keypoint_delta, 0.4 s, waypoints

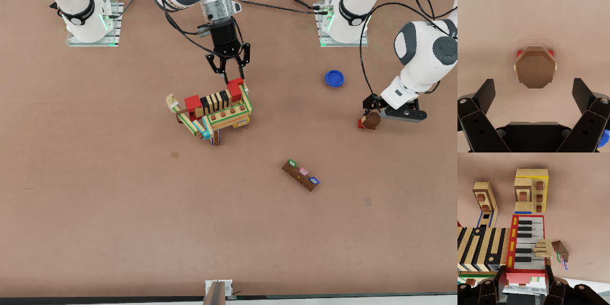R 31 837 528, 25 71 -66, 94 0 35, 50. L 538 956 466, 1 100 0, -99 1 13, 88. Camera 1050, 1 95 32, 100 -2 0

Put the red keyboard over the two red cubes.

R502503499531501513465501488 L501500500498499499498500498
